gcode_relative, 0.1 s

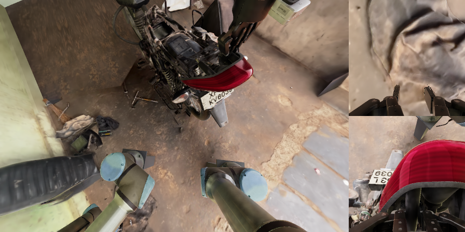R 396 -120 936, 0 0 -100, -67 74 0, 20. L -463 431 145, 1 2 -100, 20 -98 -2, 42. Camera 77 3 1220, 32 8 -94, 11 -99 -5

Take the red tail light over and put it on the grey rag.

T1 G91 G1 X-7.5 Y27.1 Z-0.1 A0.1 B0.1 C0.0 S0.0
T2 G91 G1 X15.0 Y17.9 Z14.8 A0.3 B0.0 C-3.2 S41.6
